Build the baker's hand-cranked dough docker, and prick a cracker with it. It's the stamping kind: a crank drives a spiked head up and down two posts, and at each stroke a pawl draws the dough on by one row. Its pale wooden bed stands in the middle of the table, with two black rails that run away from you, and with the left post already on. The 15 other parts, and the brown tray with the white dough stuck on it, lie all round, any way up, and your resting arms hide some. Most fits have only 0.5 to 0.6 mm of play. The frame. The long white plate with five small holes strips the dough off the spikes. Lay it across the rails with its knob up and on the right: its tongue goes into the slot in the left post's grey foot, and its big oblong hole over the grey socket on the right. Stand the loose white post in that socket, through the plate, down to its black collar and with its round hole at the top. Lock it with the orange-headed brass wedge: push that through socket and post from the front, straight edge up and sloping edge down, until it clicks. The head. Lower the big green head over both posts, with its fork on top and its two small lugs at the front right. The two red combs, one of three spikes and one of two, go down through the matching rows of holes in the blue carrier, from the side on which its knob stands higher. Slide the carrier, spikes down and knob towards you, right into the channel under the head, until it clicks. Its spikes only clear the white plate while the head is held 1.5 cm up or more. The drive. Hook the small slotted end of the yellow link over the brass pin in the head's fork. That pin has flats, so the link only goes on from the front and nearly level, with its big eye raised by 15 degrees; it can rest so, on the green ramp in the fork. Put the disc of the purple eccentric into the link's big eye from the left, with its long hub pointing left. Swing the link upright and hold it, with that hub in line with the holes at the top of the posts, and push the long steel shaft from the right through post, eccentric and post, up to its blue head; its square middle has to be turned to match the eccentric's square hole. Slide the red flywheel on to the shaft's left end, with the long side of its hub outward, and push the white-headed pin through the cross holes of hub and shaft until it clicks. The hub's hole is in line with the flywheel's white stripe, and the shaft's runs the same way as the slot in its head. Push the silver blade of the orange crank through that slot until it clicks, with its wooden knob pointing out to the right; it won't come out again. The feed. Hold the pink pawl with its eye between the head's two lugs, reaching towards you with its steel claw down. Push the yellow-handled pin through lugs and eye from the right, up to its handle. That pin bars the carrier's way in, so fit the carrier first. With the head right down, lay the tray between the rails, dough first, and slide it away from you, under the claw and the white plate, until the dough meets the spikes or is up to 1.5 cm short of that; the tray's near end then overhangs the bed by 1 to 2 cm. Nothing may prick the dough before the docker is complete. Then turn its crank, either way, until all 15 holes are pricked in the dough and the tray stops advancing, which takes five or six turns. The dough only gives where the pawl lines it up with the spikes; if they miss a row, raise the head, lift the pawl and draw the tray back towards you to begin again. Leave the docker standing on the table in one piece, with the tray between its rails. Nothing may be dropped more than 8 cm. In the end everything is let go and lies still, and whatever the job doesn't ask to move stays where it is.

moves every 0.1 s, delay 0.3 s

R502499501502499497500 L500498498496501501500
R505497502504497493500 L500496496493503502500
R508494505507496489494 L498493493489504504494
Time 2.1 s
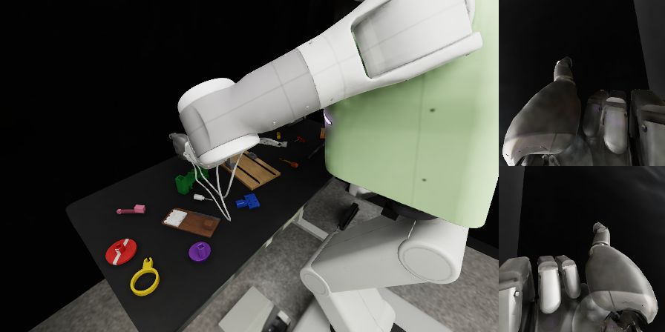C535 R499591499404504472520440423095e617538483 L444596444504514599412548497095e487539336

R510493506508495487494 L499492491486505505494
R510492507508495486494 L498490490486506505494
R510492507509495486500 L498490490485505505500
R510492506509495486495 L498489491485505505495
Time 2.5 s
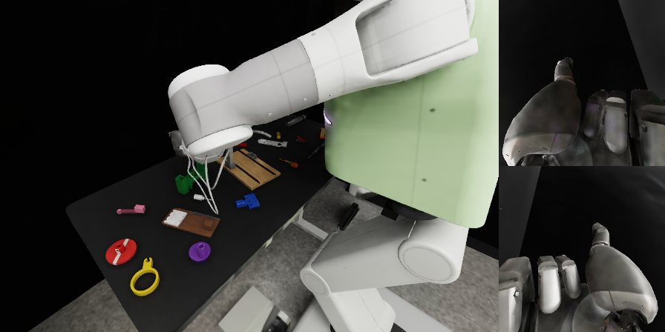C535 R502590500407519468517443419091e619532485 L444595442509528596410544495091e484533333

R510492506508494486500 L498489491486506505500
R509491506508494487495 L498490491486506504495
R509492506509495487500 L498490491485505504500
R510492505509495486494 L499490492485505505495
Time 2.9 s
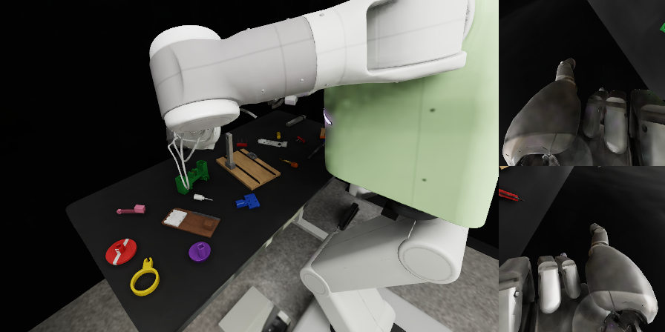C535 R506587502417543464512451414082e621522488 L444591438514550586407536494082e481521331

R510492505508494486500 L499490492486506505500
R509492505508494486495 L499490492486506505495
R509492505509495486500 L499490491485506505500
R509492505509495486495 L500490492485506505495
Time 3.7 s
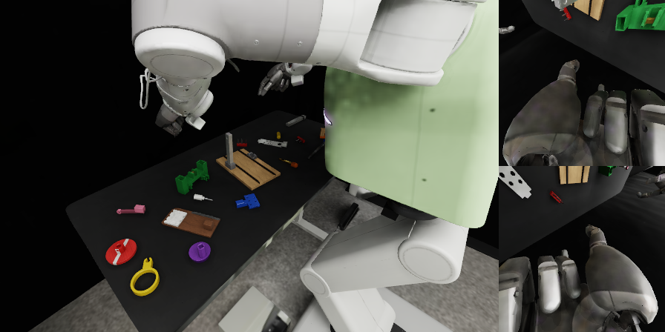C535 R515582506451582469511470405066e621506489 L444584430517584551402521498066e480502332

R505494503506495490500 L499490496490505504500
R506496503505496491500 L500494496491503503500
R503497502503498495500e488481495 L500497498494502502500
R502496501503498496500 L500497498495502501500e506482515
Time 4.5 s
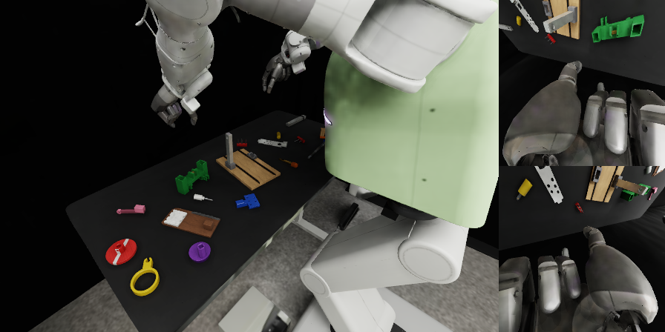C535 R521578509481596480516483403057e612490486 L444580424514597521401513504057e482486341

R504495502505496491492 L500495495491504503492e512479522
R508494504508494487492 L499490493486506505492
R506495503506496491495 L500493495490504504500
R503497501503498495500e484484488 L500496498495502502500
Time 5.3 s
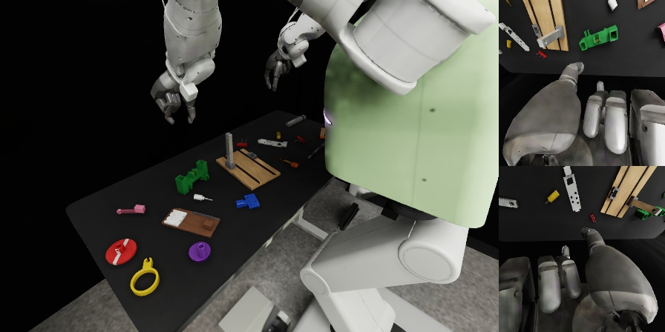C535 R525576511503600492521492403046e601477479 L444576420508600497401508511048e489475352

Re493494494
hold
hold
hold
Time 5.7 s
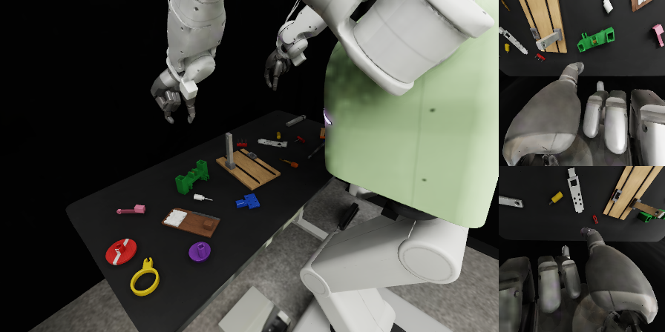C535 R526575511506600494522493403046e597474476 L444575420507600494401507512048e492472357

L503506491498499499500e501499500
L511520468494496495500e503496502
L519532441490492492500e506493504
L523533422487489491500e508491505
L523526417488487491500e509490505
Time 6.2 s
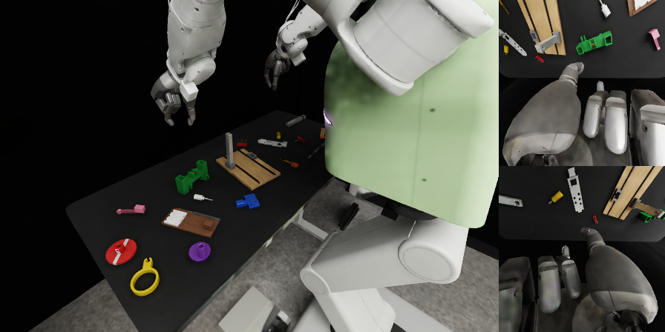C535 R526575511506600494522493403046e597474475 L446578416509599491401510510048e493471358

L519515428490487494500e508491504
L511506454494491497500e505494502
L504501484498497499500e502498501
hold
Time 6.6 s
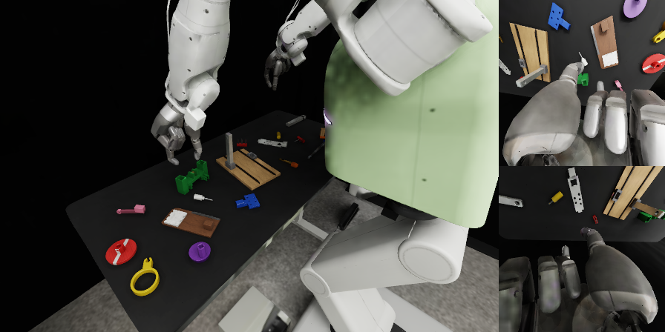C535 R526575511507600494522493403046e597474475 L455590383525594477403523489048e496468359

hold
hold
hold
R508508494498500498500e498498498
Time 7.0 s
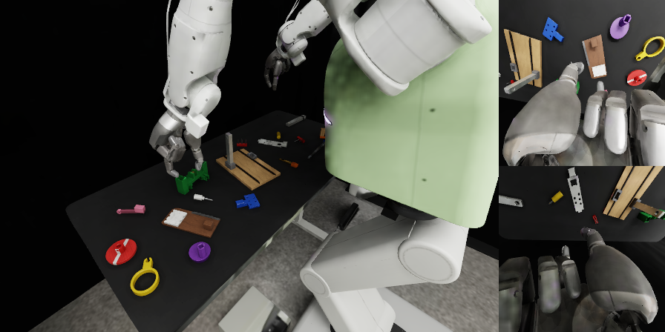C535 R526575511506600494522493403046e596474475 L457591375528593475404524483048e497467360

R529525481494502493500e491493492
R554537472491505488500e482488484
R574535474491510485500e478485477
R581523483494514486500e478485475
R570510493498514490500e482487477
R544501498500510494500e489492485
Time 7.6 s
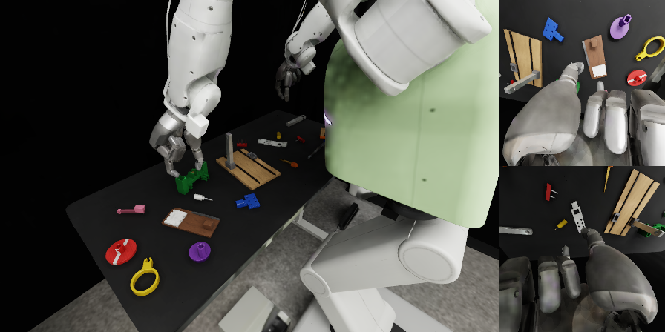C535 R544587502519597483513480403046e592470471 L457591375528593475404524483048e497467360

R516499500501504498500e496497494
R502500500
hold
hold
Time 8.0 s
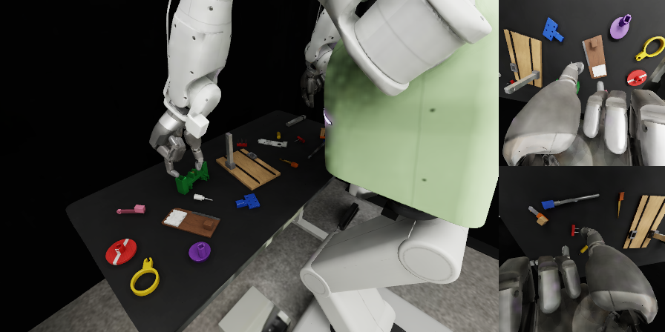C535 R568591499527593475493476403046e585466463 L457591375528593475404524483048e497467360

hold
R496504501501500500500e496504501
R484513504504502503500e488513502
R471525506509505506500e478525503
R464536504511507508500e471536503
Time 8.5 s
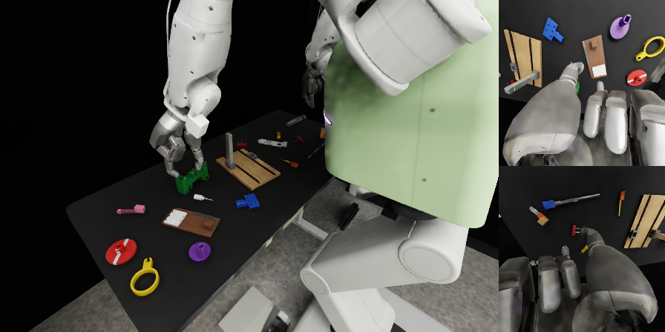C535 R568591499527593476493477403046e584467463 L457591375528593475404524483048e497467360

R462544497512509509500e469544502
R464548489511511509500e471549499
R472548481509512508500e474550496
R481543477508512507500e480545494
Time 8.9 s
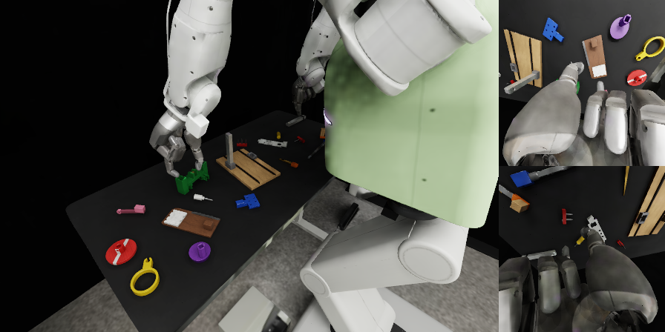C535 R554603502514598488486490402046e575478463 L457591375528593475404524483048e497467360

R490533478505511505500e486536494
R496520485503507502500e492521495
R499508494e497508498
R500502499
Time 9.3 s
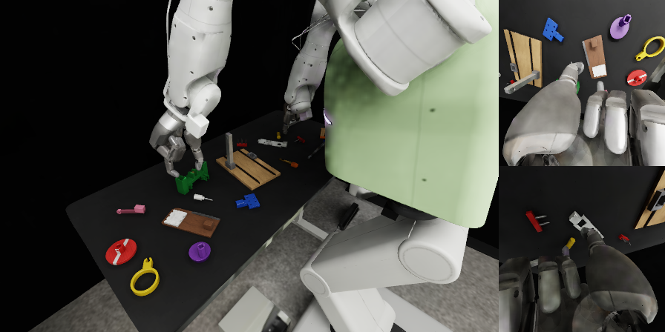C535 R543622494501600501468501405046e565497462 L457591375528593475404524483048e497467360

hold
hold
hold
hold
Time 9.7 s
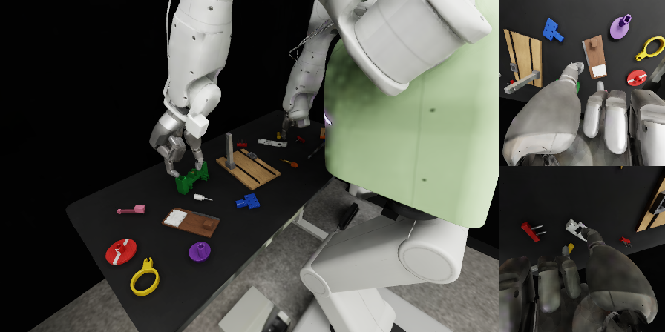C535 R542625492499600503464502407046e564502461 L457591375528593475404524483048e497467360

R501506499500499500494
R501511499500499501494
R501513500
R500513500501499501500
R500513500e495513494
R500514500e494513493
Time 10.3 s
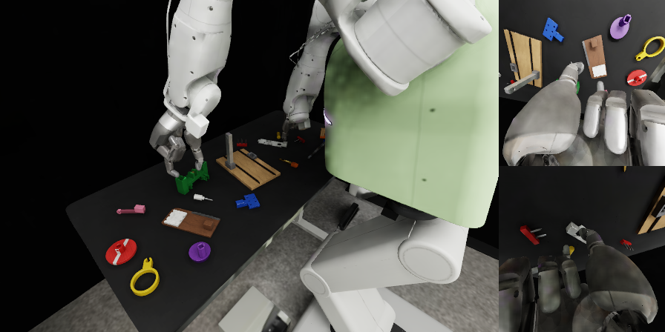C535 R542628491499600503465502406039e563505461 L457591375528593475404524483048e497467360

R499510499
R500507499
R500507500
R500506500
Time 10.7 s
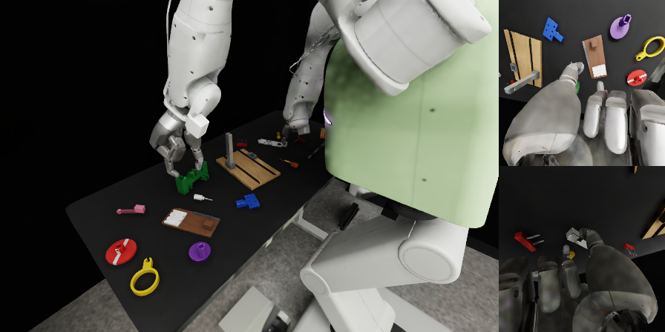C535 R542634492498600504465503406039e562510460 L457591375528593475404524483048e497467360

R500503500
R499502501500500500490
R498502502500500500490
R498502502500500500486
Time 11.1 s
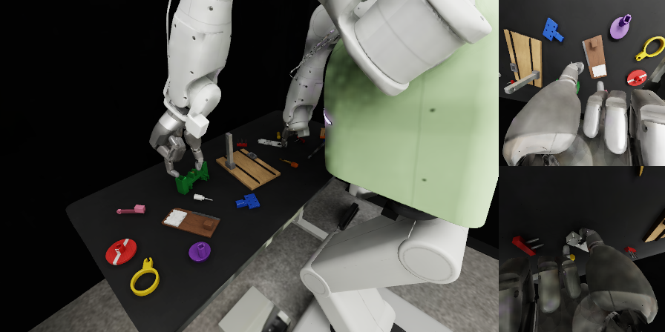C535 R542636491498600504465503406039e562512459 L457591375528593475404524483048e497467360

R499502501500500500489
R500501500500500500480
R500500500500500500483
R500500500500500500483
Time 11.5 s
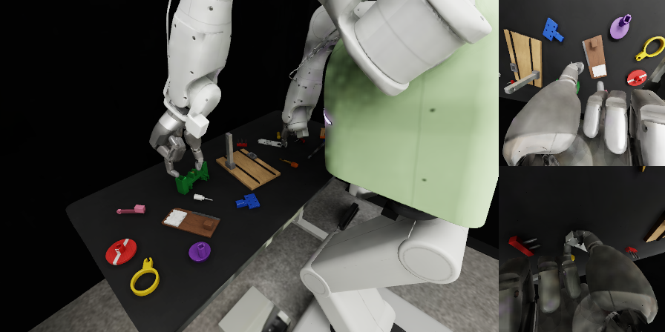C535 R541637492498600504465503406021e562513459 L457591375528593475404524483048e497467360

R500500500500500500483
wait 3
R500491500
R500481500
R498469501500499500490
R499461501500498500490
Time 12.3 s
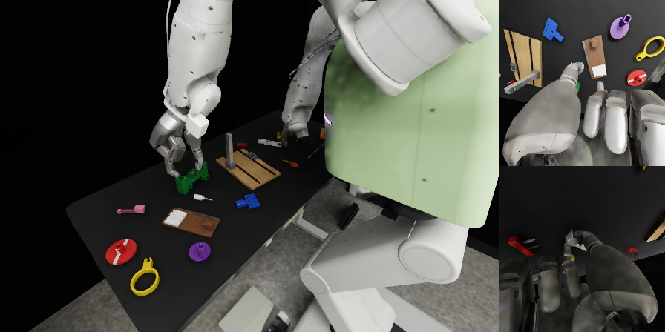C535 R542636492498600504465503406020e562512459 L457591375528593475404524483048e497467360

R498458502499494501490
R498458502498490501490
R499466502499492501490e507466495
R498474501500493501490
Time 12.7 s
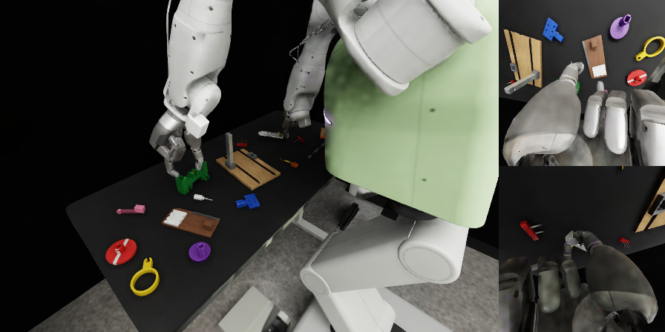C535 R542623492498600503468502405020e563499459 L457591375528593475404524483048e497467360

R499487501500496500490
R499497501
hold
hold
